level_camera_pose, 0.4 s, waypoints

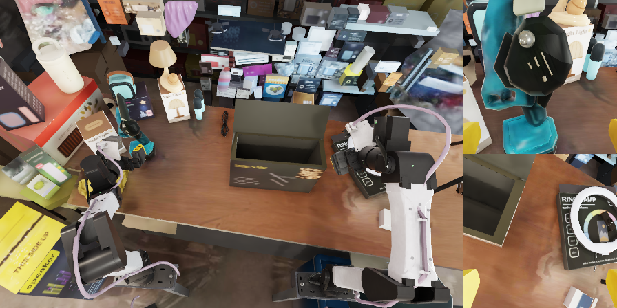R 375 609 386, 11 79 61, 93 -30 22, 94. L -365 761 506, 13 20 97, 99 -6 -12, 94. Camera 956, 2 85 53, 100 -2 0
R594652347511579561593470522094 L409690377513520597599494488094

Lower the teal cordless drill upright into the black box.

R594652346512579560593469522094 L406686378514517598599498486094
